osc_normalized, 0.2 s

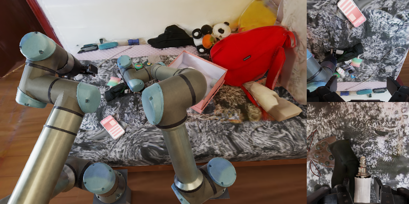R 578 148 37, 14 -2 -99, -98 13 -14, 46. L 378 307 421, 49 0 -87, 0 100 0, 88. Camera -166 14 980, 57 0 -82, -4 -100 -3

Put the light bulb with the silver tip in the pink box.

[0.000, 0.000, 0.002, 0.000, 0.000, 0.000, 0.89, 0.000, 0.000, 0.000, 0.000, 0.000, 0.000, -1.00]
